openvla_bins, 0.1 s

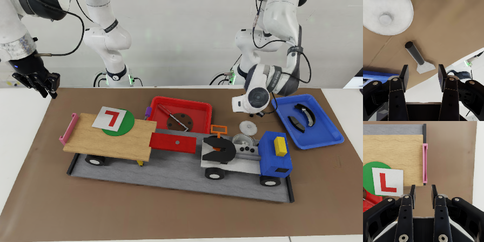R -435 -89 687, -4 58 81, -99 -11 3, 28. L 345 -67 1049, 24 4 97, -72 -66 21, 47. Camera 907, 3 -58 -81

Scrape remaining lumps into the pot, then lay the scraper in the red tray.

128 128 128 128 128 128 80 130 127 132 130 128 123 137
